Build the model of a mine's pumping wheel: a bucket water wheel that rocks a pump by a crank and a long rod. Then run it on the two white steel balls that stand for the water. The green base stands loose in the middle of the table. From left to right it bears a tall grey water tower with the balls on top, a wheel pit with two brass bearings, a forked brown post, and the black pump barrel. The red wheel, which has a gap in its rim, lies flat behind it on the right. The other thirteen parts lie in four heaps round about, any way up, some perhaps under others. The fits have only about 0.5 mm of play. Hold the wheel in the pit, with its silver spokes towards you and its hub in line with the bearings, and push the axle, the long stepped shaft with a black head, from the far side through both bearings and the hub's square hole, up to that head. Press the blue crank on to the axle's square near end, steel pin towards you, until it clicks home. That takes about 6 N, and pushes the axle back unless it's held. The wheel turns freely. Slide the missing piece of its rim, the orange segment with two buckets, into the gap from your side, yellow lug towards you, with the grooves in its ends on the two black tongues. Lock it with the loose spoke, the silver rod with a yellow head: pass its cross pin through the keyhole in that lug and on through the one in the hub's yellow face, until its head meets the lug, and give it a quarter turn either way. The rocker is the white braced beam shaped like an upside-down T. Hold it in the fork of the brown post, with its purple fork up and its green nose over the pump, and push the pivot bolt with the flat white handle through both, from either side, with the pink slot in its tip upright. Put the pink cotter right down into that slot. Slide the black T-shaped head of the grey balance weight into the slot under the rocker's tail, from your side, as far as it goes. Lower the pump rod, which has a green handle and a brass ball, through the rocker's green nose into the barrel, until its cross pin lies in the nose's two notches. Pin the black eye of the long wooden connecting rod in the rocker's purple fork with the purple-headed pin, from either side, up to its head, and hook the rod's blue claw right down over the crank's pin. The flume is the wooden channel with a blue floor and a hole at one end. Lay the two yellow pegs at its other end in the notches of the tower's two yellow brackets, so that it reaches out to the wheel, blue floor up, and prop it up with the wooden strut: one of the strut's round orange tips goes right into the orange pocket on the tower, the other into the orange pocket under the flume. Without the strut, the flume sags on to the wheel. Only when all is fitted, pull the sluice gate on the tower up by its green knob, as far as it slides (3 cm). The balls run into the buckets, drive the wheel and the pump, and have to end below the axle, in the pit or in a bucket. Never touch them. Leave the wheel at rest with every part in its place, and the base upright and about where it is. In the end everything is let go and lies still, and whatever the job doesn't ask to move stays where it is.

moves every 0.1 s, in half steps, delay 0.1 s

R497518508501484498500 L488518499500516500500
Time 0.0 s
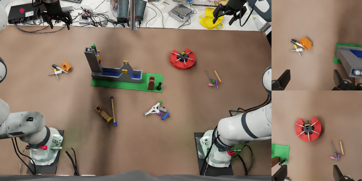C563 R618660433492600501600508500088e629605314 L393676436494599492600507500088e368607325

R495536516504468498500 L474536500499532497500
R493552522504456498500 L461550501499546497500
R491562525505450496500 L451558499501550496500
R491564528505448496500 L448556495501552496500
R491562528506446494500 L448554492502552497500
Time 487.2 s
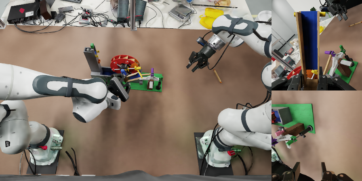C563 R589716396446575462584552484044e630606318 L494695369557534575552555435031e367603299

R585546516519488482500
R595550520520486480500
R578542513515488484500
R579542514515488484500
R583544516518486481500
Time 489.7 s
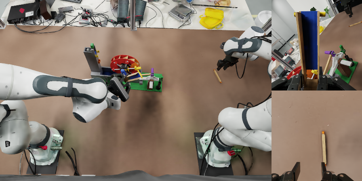C563 R656743416495600498598505518044e639608322 L494695369557534575552555435031e367603299

R534550518504486491500
R520550513502488494500
R509550511499490497500
R506550509499492497500
R503552509499492497500
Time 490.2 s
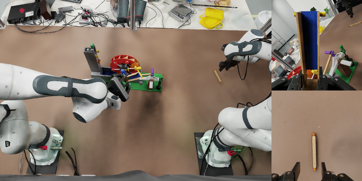C563 R662747418499600500598501521044e642609325 L494695369557534575552555435031e367603299

R503552509499492497500
R502552508499492497500
R500552507499492497500
R498546506498494496500
R498540506497494498500
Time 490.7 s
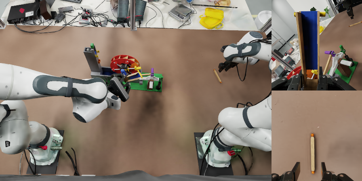C563 R663751418500600501598500522044e644611327 L494695369557534575552555435031e367603299

R498534506497494498500
R497530508499494497500
R497528508499494497500
R497528508499494497500
R496528507
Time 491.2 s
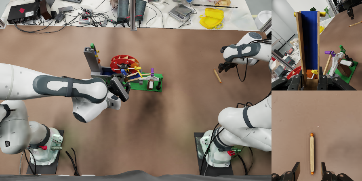C563 R663752418500600501597500523044e644611328 L494695369557534575552555435031e367603299

R496522507
R497512508
R500502507
R503494507
R502492504
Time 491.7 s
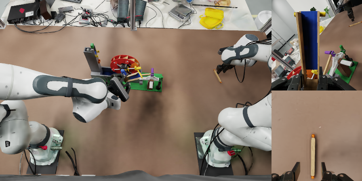C563 R662756419500600500597499525044e646613331 L494695369557534575552556435031e367603299

R503494499
R501496496
R499498494
R499498494
R499498494
R499498494
R499498494
R499498494
R501496496
R499496497
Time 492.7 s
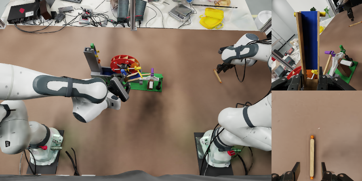C563 R662756419501600500597499524044e646613331 L494695369557534575552556435031e367603299

R499496497
R499496497
R499496497
R501508498
R501520498
R500532500
R500544500
R499554504
R499560509
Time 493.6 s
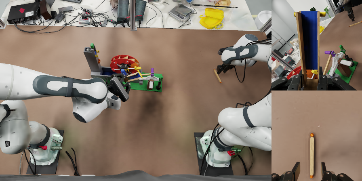C563 R663757418502600499597499524044e646613332 L494695369557534575552556435031e367603299

R498554511
R497548512
R498542513
R500538514
R500538514
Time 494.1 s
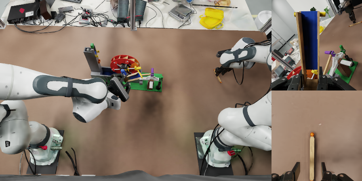C563 R662763417501600499597499524044e648616335 L494695369557534575552556435031e367603299

R499538516
R499540516
R499534516
R501530517
R501524517
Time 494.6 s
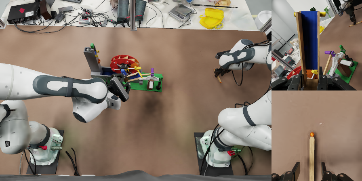C563 R662766417501600499597499524044e649617337 L494695369557534575552556435031e367603299

R501520517
R501520517
R501520517
R500518514
R499514512
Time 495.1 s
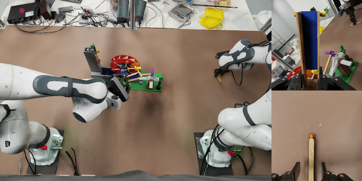C563 R662768418501600500597499525044e649618338 L494695369557534575552556435031e367603299

R500508507
R501502503
hold
R501494498
R499494497
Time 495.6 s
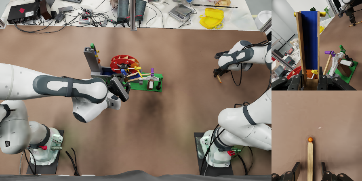C563 R662770420500600500597499524044e650619340 L494695369557534575552556435031e367603299

R499494497
R499494497
R499494497
R499494497
R501494496
R501494496
R501494496
R501496496
R501496496
R501496496
R499498494
R499500494
R499500494
R499500494
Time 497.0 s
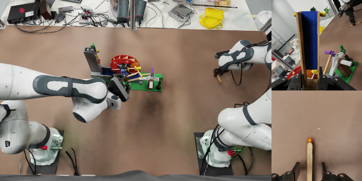C563 R663769420501600501597499524044e650619340 L494695369557534575552556435031e367603299

R499500494
hold
hold
hold
hold
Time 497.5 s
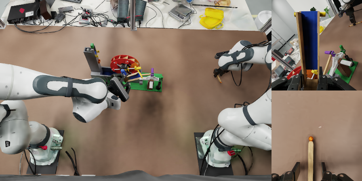C563 R662769419501600500597499525044e650619339 L494695369557534575552556435031e367603299

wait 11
R500500500499502502460
R502500501499502502460
R501500503501500503460
R501500503502500501473
R499500504502500501489
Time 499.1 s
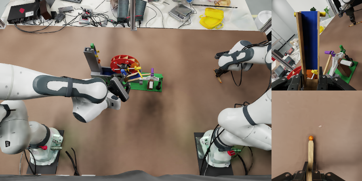C563 R662769419501600500597499524010e650619339 L494695369557534575552556435031e367603299

R499500504502500501491
R499500504502500501491
R499500504502500501491
R499500504
R497500505
R497500505
R497500505
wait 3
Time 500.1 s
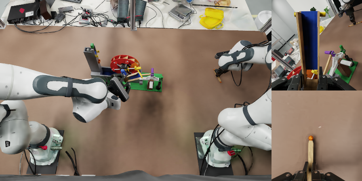C563 R662769419500600501597499524009e650619339 L494695369557534575552556435031e367603299

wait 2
R500494500 L496496509487494491490
R500486500 L494492520474490485490
R501478498 L491488528462486477490
R501472498 L489484536457484471490
R503462495 L485482538455480470490
R501454491 L481484536455480470490
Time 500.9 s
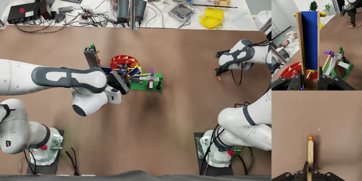C563 R662767420500600502597500524009e650618338 L494695373556542572560539430031e367603300

R501442488 L482482531455478470490
R499430487 L483484529455478470490
R479432491493492496491 L481484528455476470490
R462438496490484493491 L481484528455474473490
R436458503486474488491 L481486528457474474490
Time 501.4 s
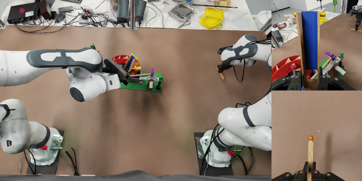C563 R661757421500600502597499526009e646614333 L492692379555552565573507432031e366603302

R419476511484466485491 L482488527462476477490
R426490514487468484491 L486492522471482483490
R427492516487468480491 L486494522471482486490
R430490516487468477491 L486496522468480486490
R445492514488474478491 L485498519473484490490
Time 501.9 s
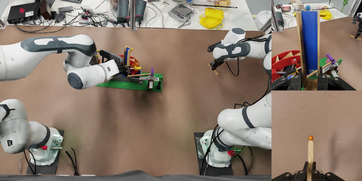C563 R646752423507600496589496545009e640613333 L490689383553560560582482445031e365603303

R440488518489472476491 L484502521473482490490
R437484519492470473491 L482504519469480489490
R448486516492474476491 L484508513472482491490
R442480515493474474491 L483512511471482493490
R441474514495472471491 L483514508468480491490
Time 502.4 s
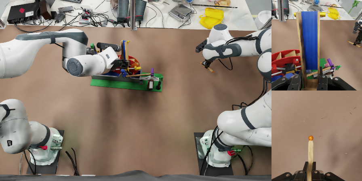C563 R632748425520598494577489563009e635613334 L489686389552565555585466460031e364603304

R453476512496476473491 L484516502473482494490
R446470510499474473491 L482516502472482496490
R444462509501472469491 L481516504469478496490
R452462507502476472491 L483516501472480496490
R447454504504476469491 L482510502472480496490
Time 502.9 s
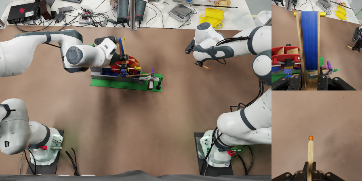C563 R620743425533594497561482577009e629612334 L488686393551571550586454479031e363603306

R446446502507474468491 L482506505469478496490
R454446501508476469491 L483504503472480498490
R447442496510476471491 L483502503472480498490
R446438495511474469491 L484502502469478499490
R450438496513476470491 L486504500469480499490
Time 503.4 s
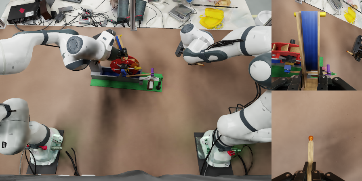C563 R607736424545589504543474587009e624611332 L486685398548575545585447499031e363603308

R444436494515476469491 L486504500469478499490
R441434492517476471491 L487504501469478499490
R441436492519476472491 L487506501469478499490
R437434490520474473491 L489506502469478499490
R436434489520474473491 L491508503469476499490
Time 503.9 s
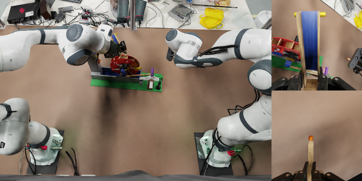C563 R594727420556581518522465591009e618610327 L484683401545580539581444520031e363603309

R435434486522474474491 L493508503470476502490
R457448493518484481491 L497512498476482503490
R455450492519484482491 L499512502474478502490
R451448494522482481491 L501514506472474503490
R448450495522482481491 L500516507472474503490
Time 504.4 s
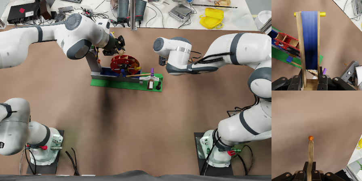C563 R581719416561573531504458591009e614609322 L482681403544584533576446537031e363603310

R437446487524480482491 L499514512471470505490
R431444485525480483491 L498514513469468503490
R436446489524480485491 L499512512471470505490
R431444488526480486491 L499512512471472505490
R427446488526480486491 L499512512472470506490
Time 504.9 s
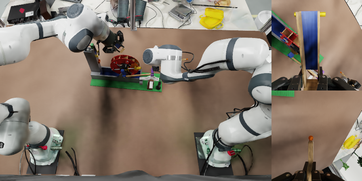C563 R569712411562564545487451586009e611609319 L481680407540588526567452557031e367604311

R421444486528478487491 L499512512472470506490
R415448484528478487491 L499510512472468506490
R410452484528478487491 L498510511471470507490
R407456484527478489491 L497510512471470507490
R422470494523484494491 L496512509478476507490
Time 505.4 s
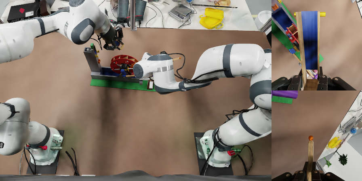C563 R555704405559553561470444577009e608609316 L480679410537591519556462574031e372604312

R420478495523484494491 L497512512478474507490
R414482496523484494491 L495512511477472509490
R402484493523482494491 L492510512475470510490
R414490496521486497491 L492510512479474510490
R409492493521484497491 L492510512479474510490
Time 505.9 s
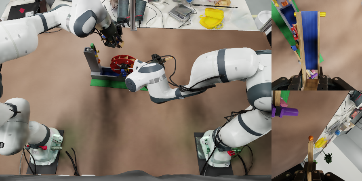C563 R542698400553542573457439566009e604610317 L479678413534593514545471585031e377605314

R405490495523484498491 L492510512477472509490
R396488491526480498491 L491510513476470511490
R409492493522484500491 L492510512479474510490
R406496490522484500491 L491510513481474511490
R401496494523484501491 L491508513478472512490
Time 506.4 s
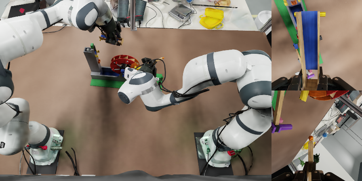C563 R528695396546533583447435555009e598613319 L478677415531595508533481592031e383607315

R392496493526480500491 L491508513475470512490
R407500496521484502491 L492508512481474511490
R404506497522484503491 L491508513482474512490
R399506500524482504491 L492508512481472511490
R389506501527480503491 L491506511478470512490
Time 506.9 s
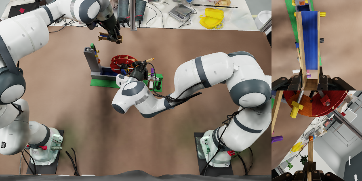C563 R514694393536523590440432541009e591617322 L478676418528596503521491597031e389609318

R406508500522484503491 L491506511482476512490
R403514501522484503491 L491508506488482511490
R396514505524482504491 L494508501491488511490
R386516509526478505491 L495510497492492509490
R405516507523484505491 L493508493493492507490
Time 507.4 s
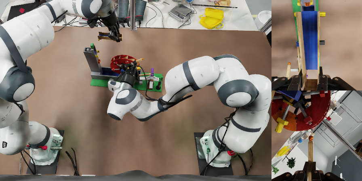C563 R498694392524512596434429526009e583623324 L477676420526597500512497599031e393611320

R404522511523482505491 L492508494493492507490
R401524516524480507491 L493508496494494506490
R390526521526478508491 L498506496496496502490
R407526518521482509491 L499504497
R404534523521480509491
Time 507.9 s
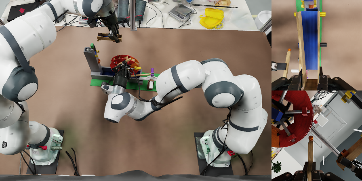C563 R484696395513501599432428510009e575631325 L476677420523597498509500600031e395612321

R399536529521478509491 L501500496
R392538537522476510491 L501498496
R411536530518480509491
R418538541513484509491 L499510494
R423538552512486508491 L498520492
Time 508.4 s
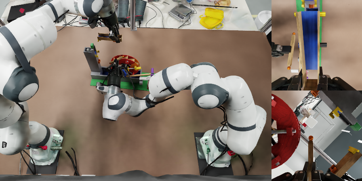C563 R472700401503492600432427496009e569640328 L477677420523597498509500600031e395612321

R426532554512486508491 L498526492
R431530560510490507491 L498538489
R439532560508492506491 L498544489
R447526540507492504491 L499536490
R447528530508492503491 L499536487
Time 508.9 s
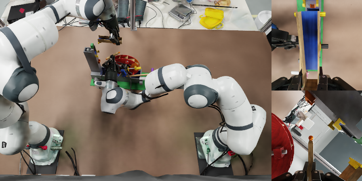C563 R465705412501490599434425493009e565648331 L477682419522597497508501600031e395612320

R445532521508492503491 L497536486
R449528512506492502491 L497528486
R449532505507492500491 L495530485
R451532499507492500491 L495528485
R451532494509492501491 L495526485
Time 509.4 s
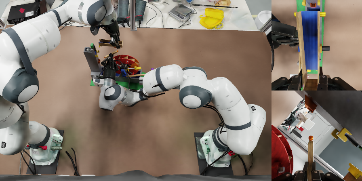C563 R462709417501490600435425493009e563654332 L477688418522598497508501600031e396612320

R454526494509492501491 L495520485
R457524493509492501491 L494516484
R458522494507492500491 L493512486
R458522494508492498491 L490512486
R458524494508492498491 L487512487501504496490
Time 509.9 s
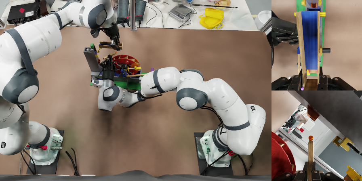C563 R460712417501490600435424493009e561659332 L476692418521598498507501600031e396612319

R458524494510492499491 L488510485501504496490
R462520492509492501491 L490506486501506496490
R463514490509492501491 L492502487502506494490
R465510491507492500491 L493500488503506495490
R468506491508492498491 L493498488503506495490
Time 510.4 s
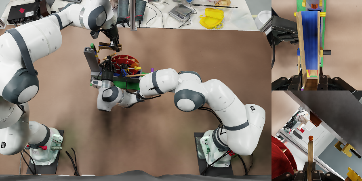C563 R458714418501490600435424494009e560662332 L475693417521598497506501600031e396612319

R468506491508492498491 L494498487502506494490
R469508492507492500491 L493498486501506496490
R474510492507492500491 L494496487
R483508493504496501491 L497498491
R491504499 L501498496
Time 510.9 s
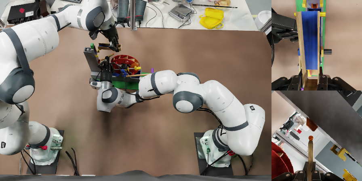C563 R455715417498488599434425490009e559664331 L475693416523597497508501600031e393611319

hold
R501496503 L499502504
R503496502 L498504506
L494504508
L496502509
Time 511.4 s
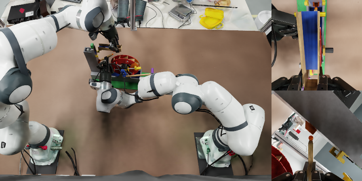C563 R454715417498487599435425489009e558666330 L475693415524597497509501600031e392610318

L497502508
L498502506
L498502506
L500502507
L501502506
L501502506
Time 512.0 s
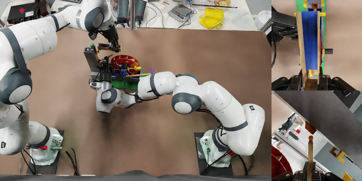C563 R454715417498487599435425489009e558666330 L474693415523597497510501600031e392610318

L502502504
L503502502
L503502502
L503500502
L502500504
R501496498 L502498504
R501494498
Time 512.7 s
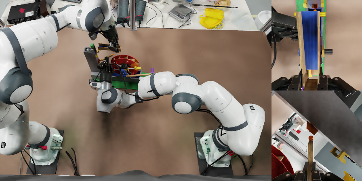C563 R454716417498487599435425489009e558665330 L475693416523597497509501600031e392610319

R499496497
R500498500
hold
hold
hold
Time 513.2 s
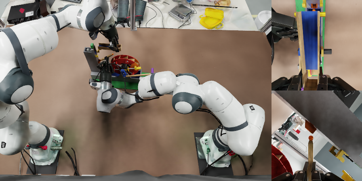C563 R454715417497487599435425488009e558665330 L475693416523597498509500600031e393610319

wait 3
R497500501
hold
R496500502502500501491
R493500503
R493500503
R493500503
R493500503
R493500503
R493500503
R495500504
R496500502
R496502502
R496504499
R496504499
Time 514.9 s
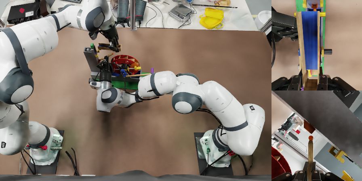C563 R454715417498487599435424489009e558665331 L475693416523597498509500600031e393610319

R494504498
R494502498
R493500500
R493498500
R493498500
